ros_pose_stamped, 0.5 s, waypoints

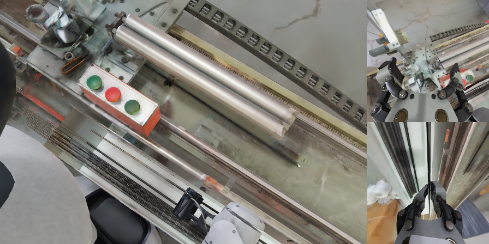R 276 -273 172, 16 2 -99, 97 16 16, 5. L 456 348 408, 77 -23 -59, -26 -97 3, 121. Camera 186 -206 1052, 22 20 -96, 67 -74 0
right_pose: {position: {x: 0.2759, y: -0.2725, z: 0.1723}, orientation: {x: 0.644, y: 0.761, z: 0.060, w: 0.056}}
right_gripper: {position: 0.0052}
left_pose: {position: {x: 0.4559, y: 0.3478, z: 0.4076}, orientation: {x: 0.886, y: -0.108, z: 0.445, w: 0.073}}
left_gripper: {position: 0.1206}

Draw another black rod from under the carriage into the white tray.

right_pose: {position: {x: 0.2445, y: -0.2081, z: 0.1448}, orientation: {x: 0.650, y: 0.757, z: 0.048, w: 0.042}}
right_gripper: {position: 0.0000}
